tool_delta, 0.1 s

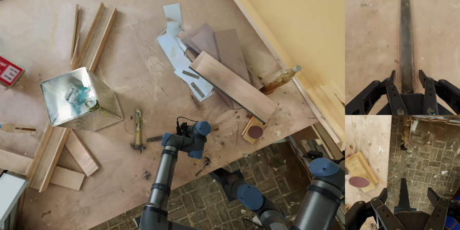R 734 829 -113, 1 100 0, 51 0 -86, 88. L 60 1047 52, -34 94 -6, -17 0 98, 56. Camera 1083, 0 98 18, 100 0 0

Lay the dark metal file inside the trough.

R500500500500500500501 L494500514500500500501
